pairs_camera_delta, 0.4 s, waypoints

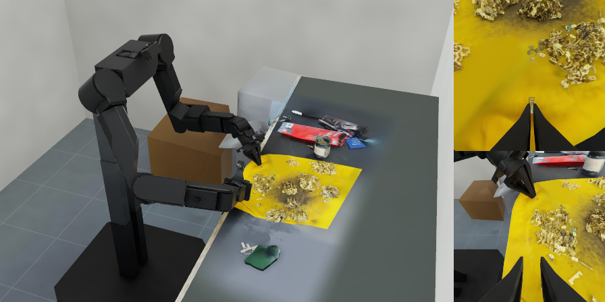R 62 126 1866, 30 -13 95, 94 21 -27, 20. L 132 48 2051, 47 88 -3, -74 38 -55, 3. Camera 1213, 0 -83 -56

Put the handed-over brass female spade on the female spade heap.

R: position x=+3 y=-6 z=-1 rotation rx=-0.5 ry=+1.1 rz=-0.4 grip=+1 | L: position x=+0 y=+0 z=+0 grip=-3
